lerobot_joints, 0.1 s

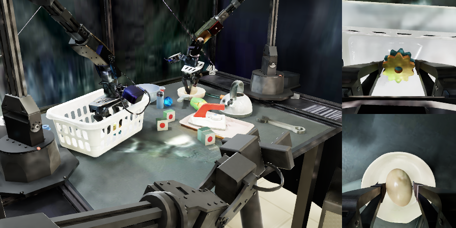R joints -39 2 42 -12 38 35, 217 -248 32, 17 2 -99, 40 -92 5, 40. L joints 20 1 43 -7 44 91, 78 200 31, -8 -5 -100, -39 92 -2, 51. Camera -720 629 448, 71 -59 -38, -63 -77 0
{"right_j1.pos": -38.9, "right_j2.pos": 2.2, "right_j3.pos": 42.3, "right_j4.pos": -11.9, "right_j5.pos": 38.2, "right_j6.pos": 35.4, "right_grip.pos": 62, "left_j1.pos": 19.7, "left_j2.pos": 1.1, "left_j3.pos": 43.1, "left_j4.pos": -7.4, "left_j5.pos": 43.9, "left_j6.pos": 91.2, "left_grip.pos": 80}

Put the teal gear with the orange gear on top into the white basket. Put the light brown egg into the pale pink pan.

{"right_j1.pos": -38.9, "right_j2.pos": 2.2, "right_j3.pos": 42.3, "right_j4.pos": -11.9, "right_j5.pos": 38.2, "right_j6.pos": 35.4, "right_grip.pos": 87, "left_j1.pos": 19.5, "left_j2.pos": 1.1, "left_j3.pos": 42.9, "left_j4.pos": -6.9, "left_j5.pos": 44.3, "left_j6.pos": 90.9, "left_grip.pos": 99}
